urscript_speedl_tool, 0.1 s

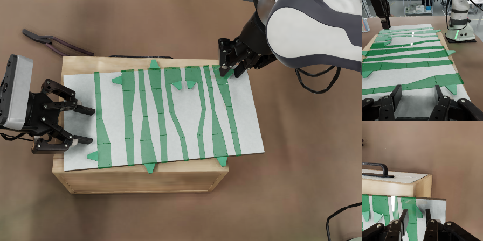R 174 681 402, -25 97 -5, 96 25 11, 32. L -115 688 266, 86 50 0, 0 0 -100, 57. Camera 917, 9 92 38, 100 -10 0

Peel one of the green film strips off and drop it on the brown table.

speedl(in_tool([-0.001, -0.005, 0.002, 0.00, 0.00, 0.00]), a=5) # right
rq_move(255) # right
speedl(in_tool([0.000, 0.000, 0.000, 0.00, 0.00, 0.00]), a=5) # left
rq_move(91) # left
